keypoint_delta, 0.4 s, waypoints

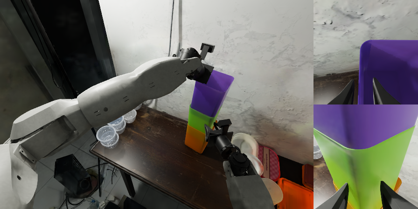R 251 574 445, -18 18 97, 98 0 18, 43. L 189 367 547, 46 64 62, 81 -1 -59, 24. Base. Camera 832, 0 70 71, 100 0 0

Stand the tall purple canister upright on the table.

R501498500503500500494500499 L504501508479498517518497488 B500500500
